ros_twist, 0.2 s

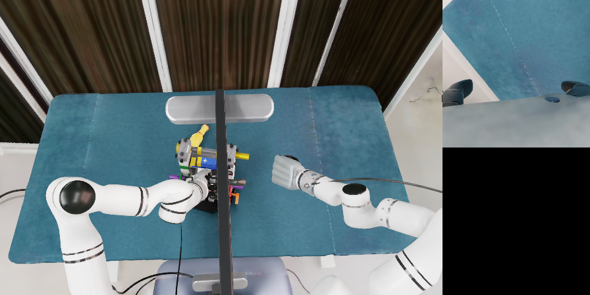R 392 -250 257, 13 -49 -86, 47 79 -38, 104, tips -15 69 143, -23 160 147, -24 69 86, -40 74 74, -55 78 62. L 388 -64 286, 17 -96 -22, 61 28 -74, 99, tips -10 68 142, 0 157 149, 10 72 83, 28 75 80, 45 79 71. Camera -43 0 1238, 49 -2 -87, -6 -100 -1

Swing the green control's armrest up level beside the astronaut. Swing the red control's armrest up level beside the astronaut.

right_twist: {linear: {x: 0.000, y: 0.000, z: 0.000}, angular: {x: 0.00, y: 0.00, z: 0.00}}
right_gripper: {position: 0.106}
right_thumb: {thumb_x: 0.000, thumb_y: 0.000, thumb_z: 0.000}
right_index: {index_x: 0.000, index_y: 0.000, index_z: 0.000}
right_middle: {middle_x: 0.000, middle_y: 0.000, middle_z: 0.000}
right_ring: {ring_x: 0.000, ring_y: 0.000, ring_z: 0.000}
right_little: {little_x: 0.000, little_y: 0.000, little_z: 0.000}
left_twist: {linear: {x: -0.026, y: 0.007, z: 0.000}, angular: {x: 0.00, y: 0.00, z: 0.00}}
left_gripper: {position: 0.106}
left_thumb: {thumb_x: 0.000, thumb_y: 0.000, thumb_z: 0.000}
left_index: {index_x: 0.000, index_y: 0.000, index_z: 0.000}
left_middle: {middle_x: 0.000, middle_y: 0.000, middle_z: 0.000}
left_ring: {ring_x: 0.000, ring_y: 0.000, ring_z: 0.000}
left_little: {little_x: 0.000, little_y: 0.000, little_z: 0.000}
